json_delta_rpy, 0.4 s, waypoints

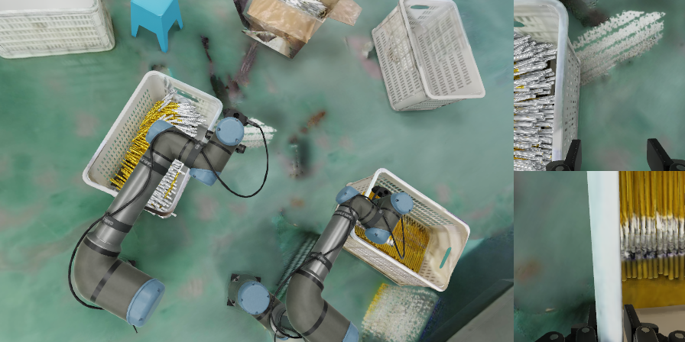R 389 -669 263, -1 -1 -100, -42 -91 1, 25. L 524 -51 425, 22 -5 -97, -22 -98 0, 59. Camera 142 21 1503, 27 -18 -95, 13 -97 22

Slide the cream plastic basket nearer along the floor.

{"right": {"position": {"x": -0.9, "y": -1.0, "z": 1.1}, "rotation": {"roll": -0.2, "pitch": 0.0, "yaw": 0.4}, "grip": 0.00}, "left": {"position": {"x": 0.0, "y": -0.2, "z": 0.0}, "rotation": {"roll": 0.1, "pitch": -0.1, "yaw": 0.0}, "grip": 0.67}}
